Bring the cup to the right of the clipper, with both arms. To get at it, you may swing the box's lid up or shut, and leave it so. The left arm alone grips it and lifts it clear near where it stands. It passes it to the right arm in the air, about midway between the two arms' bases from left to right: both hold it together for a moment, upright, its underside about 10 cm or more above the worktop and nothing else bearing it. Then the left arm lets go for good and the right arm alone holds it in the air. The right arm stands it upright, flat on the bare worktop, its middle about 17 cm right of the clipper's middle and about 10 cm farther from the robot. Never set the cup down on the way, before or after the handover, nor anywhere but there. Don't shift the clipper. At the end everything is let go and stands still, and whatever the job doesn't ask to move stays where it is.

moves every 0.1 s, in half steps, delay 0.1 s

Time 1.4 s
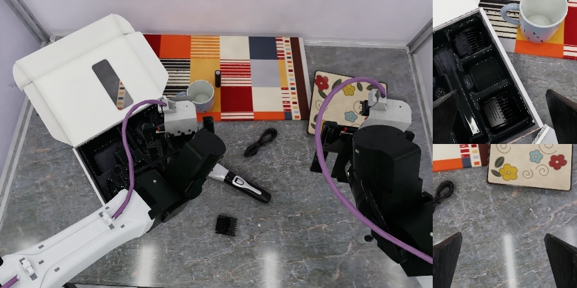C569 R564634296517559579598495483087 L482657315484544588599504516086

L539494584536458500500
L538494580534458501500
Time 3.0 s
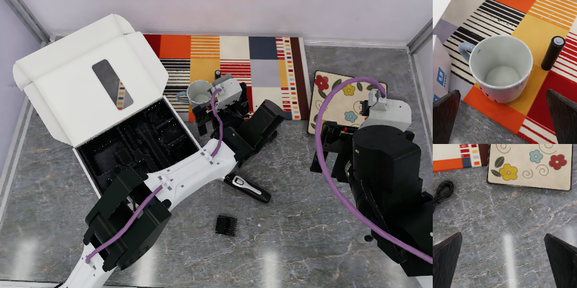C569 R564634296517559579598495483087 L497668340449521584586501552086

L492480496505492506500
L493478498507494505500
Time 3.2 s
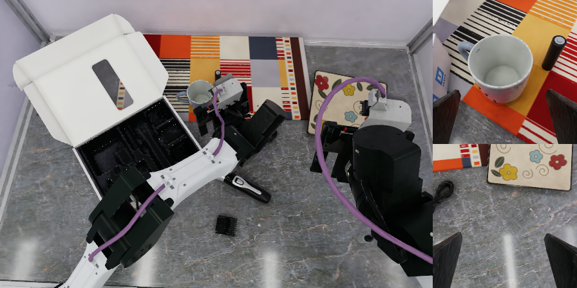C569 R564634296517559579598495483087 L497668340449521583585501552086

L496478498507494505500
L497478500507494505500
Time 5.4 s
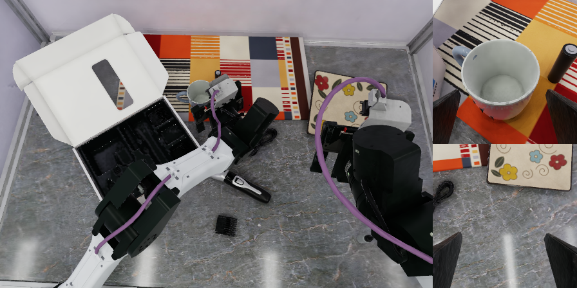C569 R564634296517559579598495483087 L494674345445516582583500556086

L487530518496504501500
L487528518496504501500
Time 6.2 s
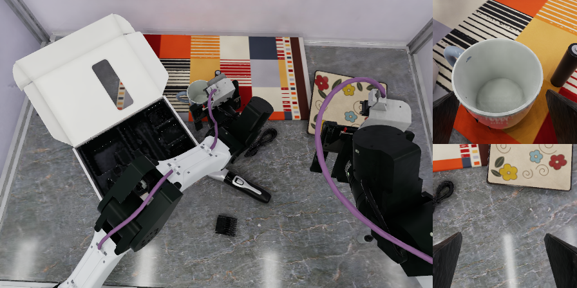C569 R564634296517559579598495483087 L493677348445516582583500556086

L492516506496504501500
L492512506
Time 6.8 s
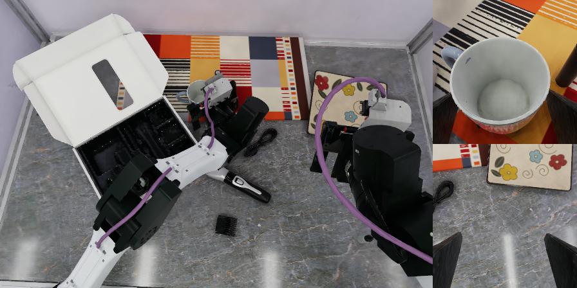C569 R564634296517559579598495483087 L491679349446517583584501554086

hold
hold
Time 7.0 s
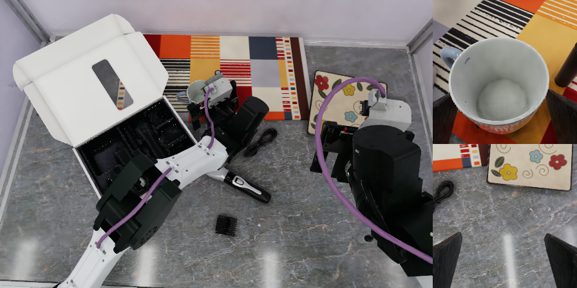C569 R564634296517559579598495483087 L491679349447517583584501554086

R490498503497494500460 L497498500500500500460
R478498505494486499460 L494498502500500500460
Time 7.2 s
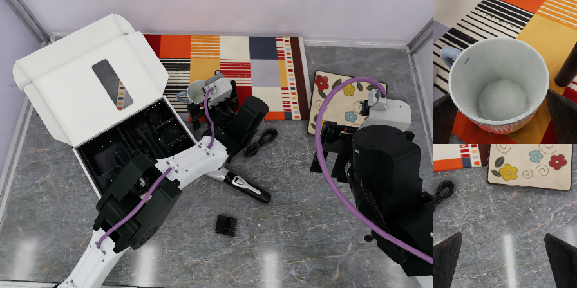C569 R564634296517559579598495483082 L491679349447517583584501554081

R468496508490480498460 L494498502500500500460
R462492513490476498487 L494498502500500500460
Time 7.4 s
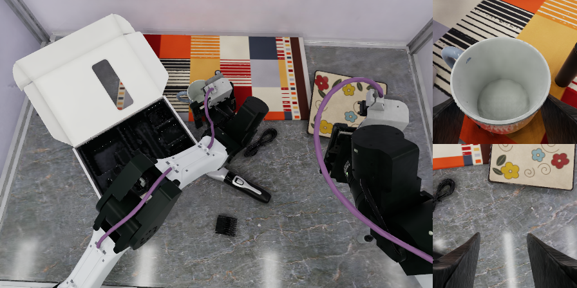C569 R563636296515561578599495485046 L491679349447517583584501554071

R456480515492474499492 L496498501499500498460
R453474515494472499500 L496498501499500498460
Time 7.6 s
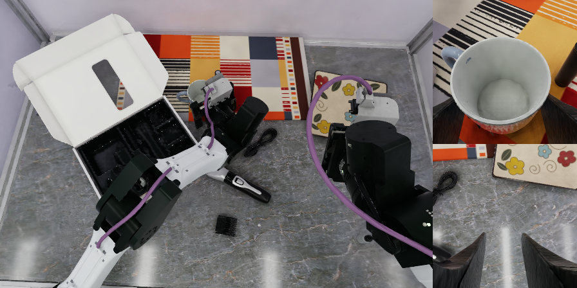C569 R561637297512564576599493490036 L491679349447517583584501554071

R458474511494474499500 L494468499
R462478510494476499500 L494438499
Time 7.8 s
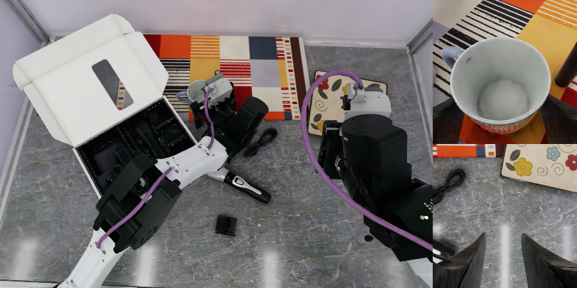C569 R558636298508566575600493496036 L491679349447517583584501554071

R466480509494478499500 L494410499
R475480507497484500500 L496412501
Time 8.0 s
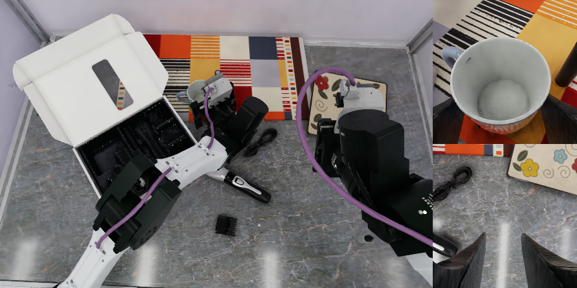C569 R556636298504567574600493500036 L491679349447518583584503553071

R472480507497484500500 L499384498505502496490
R471478508497484500500 L504354499511504491490
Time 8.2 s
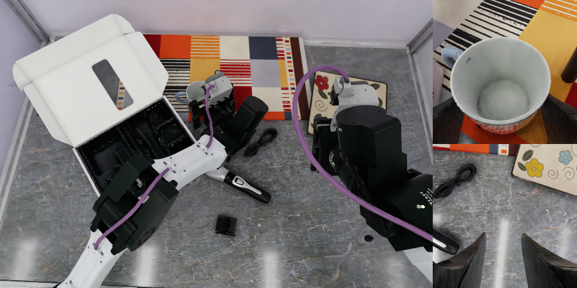C569 R555636299502569572600493504036 L490679348447520583585508552071

R473478509499486498500 L507358502514502489490
R473478509499486498500 L506340498517502489490
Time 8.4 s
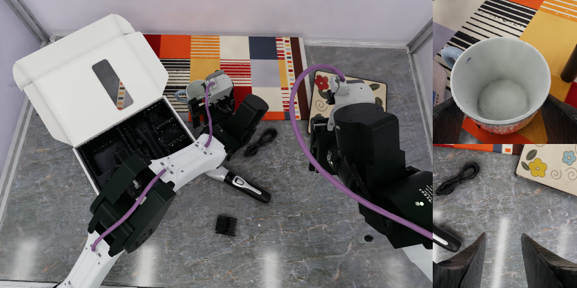C569 R553636299500570571600493507036 L490675348449521583586509551071

R471480508497482500500 L512350477514516492490
R463476512496478498500 L519360457511530494490
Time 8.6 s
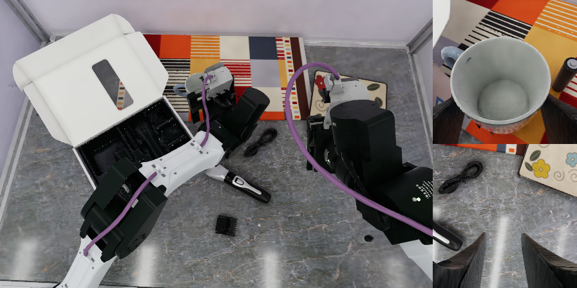C569 R552636299499571570599493509036 L491668348450520584586506550071

R468476511497480500500 L519380459509528492490
R465480510497478500500 L533376458516534487490
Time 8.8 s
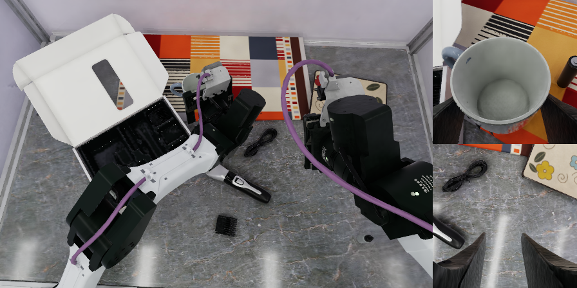C569 R550635300496572569599493513036 L489664344454522586589510545071

R464482506494478499500 L549378458519540482490
R459478510494474499500 L544396452516548485490
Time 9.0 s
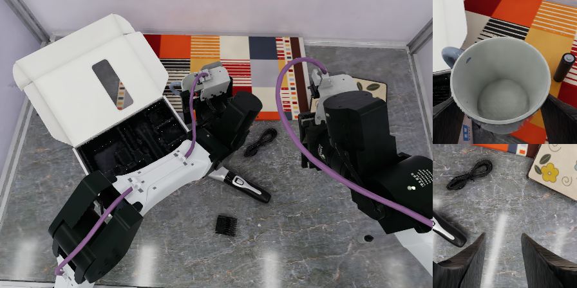C569 R549635300494574567598493517036 L490660341461522589592510538071

R453478512492472499500 L541400459516554485490
R453480509492472499500 L541402475518556481490
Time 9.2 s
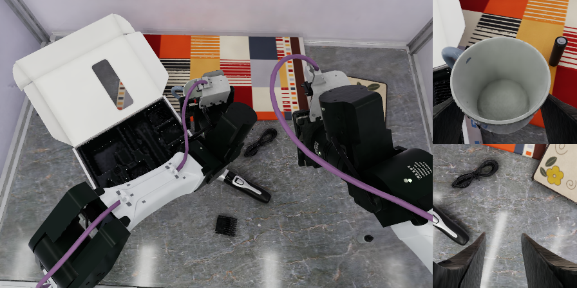C569 R546635301490575565597493522036 L491659336471524593596511527071

R455482508492472499500 L540406483518556481490
R454482506492472499500 L543410486519558479490
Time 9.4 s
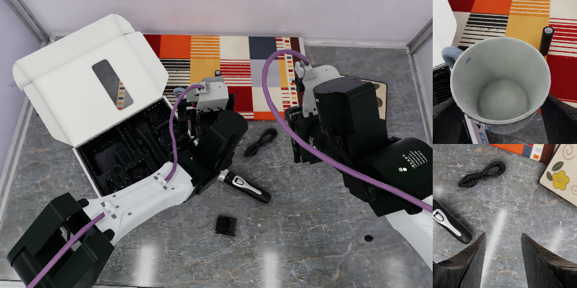C569 R543634302487577563596494528036 L492658333483526595598510514071

R455482505492470499500 L541412490519558479490
R454480506492470499500 L534412491519558479490
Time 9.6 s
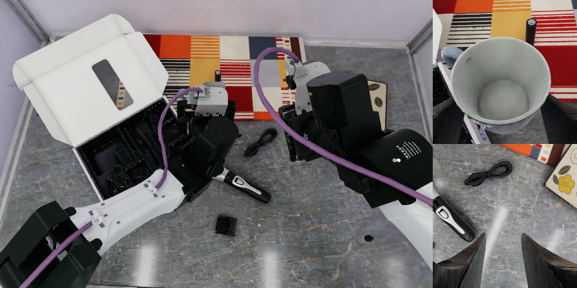C569 R540634303484579560594494533036 L494658330497527596600509501071

R455482505490470500500 L535406492519558479490
R454482504489470499500 L538402490520558477490
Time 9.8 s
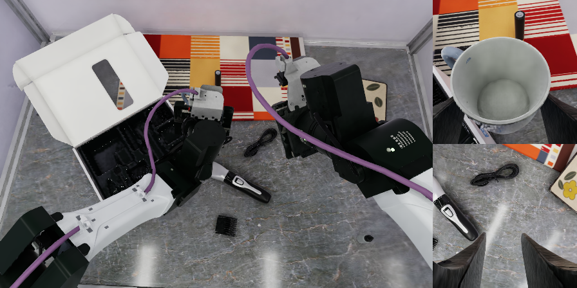C569 R538634304480580557592495539036 L495658329509530595599508488071

R454484504489470499500 L541400487521560475490
R452486500489470499500 L541400485521560475490
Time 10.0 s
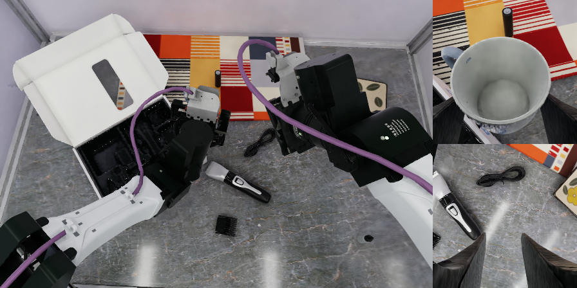C569 R535633305478582553590496544036 L495658327521531593597506476071

R450488499489470499500 L540402483522562477490
R443490500489472499500 L542402482524562478490
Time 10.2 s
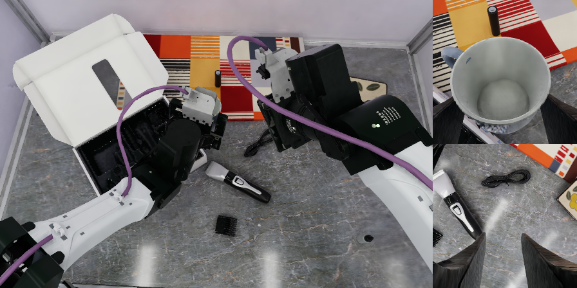C569 R532633306475583550587497549036 L496658326533532589593504464071

R436490503490472500500 L544400478524564478490
R433494503493478501500 L550400454524560478490
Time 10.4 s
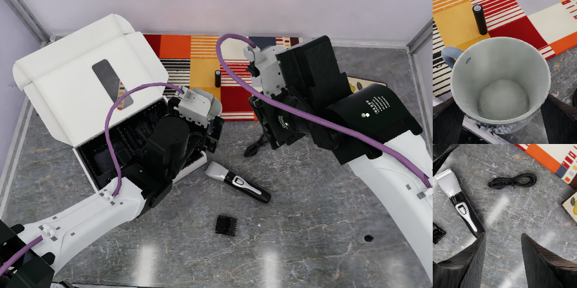C569 R528633307473585546584498554036 L496658324544533584588501453071

R436498500494482499500 L555402435524556478490
R446496497494488499500 L556402429525546480490
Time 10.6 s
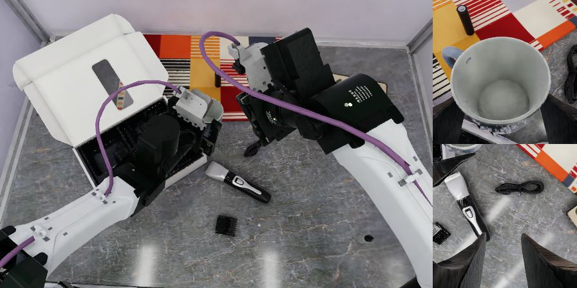C569 R523633308471586543581499558036 L498658322554533577582499443071

R458492498498490501500 L551404436526538479490
R466490499 L550406447526530479490
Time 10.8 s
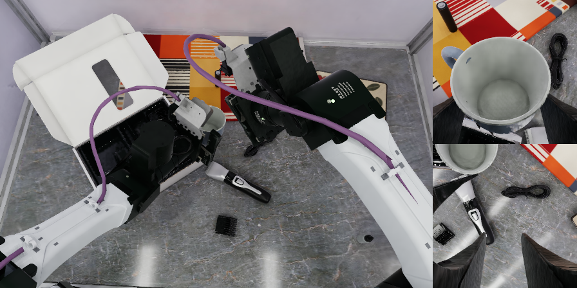C569 R519634308470586541579499561036 L499657316561533572577498436071

R475492497 L545412454525524480490
R474490500 L540412463525520480490
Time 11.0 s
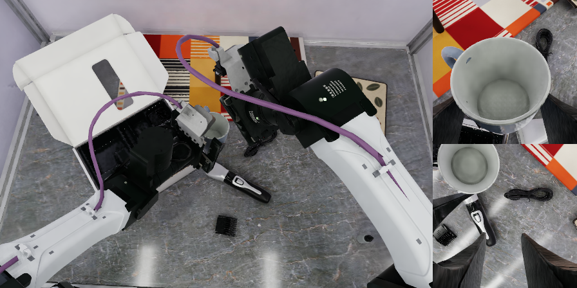C569 R517634308470587540579499562036 L501657312566532568573497431071

R476490502 L536408471526516481490
R478490502 L532408479526514481490
